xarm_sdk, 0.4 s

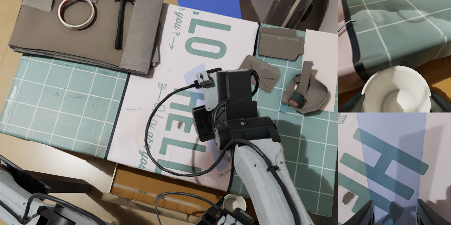R 358 -5 44, 22 35 -91, 76 -65 -7, 42. L 215 -159 -26, 89 -4 -46, -5 -100 -1, 52. Camera 163 -23 767, 20 12 -97, 52 -85 0
right.set_servo_cartesian([357.6, -5.0, 43.9, -175.7, -23.7, 47.5])
right.set_gripper_position(362)
left.set_servo_cartesian([215.4, -159.0, -26.2, -179.1, -62.4, -3.5])
left.set_gripper_position(450)

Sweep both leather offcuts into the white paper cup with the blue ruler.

right.set_servo_cartesian([341.2, -39.9, 42.1, -176.2, -24.5, 48.4])
right.set_gripper_position(263)
left.set_servo_cartesian([217.7, -158.7, -24.2, -179.8, -62.6, -2.3])
left.set_gripper_position(432)
